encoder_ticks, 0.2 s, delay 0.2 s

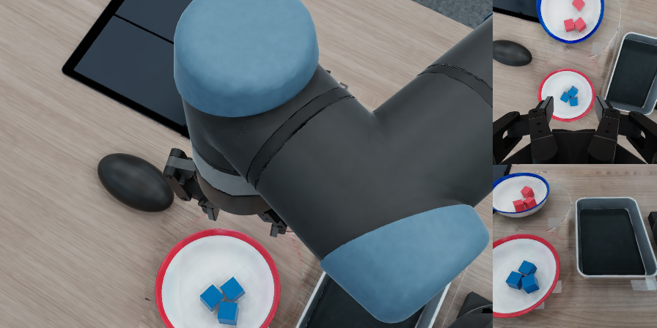R joints -199 -116 134 -107 -90 56, 314 34 193, -1 0 -100, -97 -26 0, 52. Camera 220 190 765, 19 -32 -93, -86 -51 0
-218,728,3568,829,1027,2683,52

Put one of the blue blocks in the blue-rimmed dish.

-154,837,3707,579,1028,3041,38
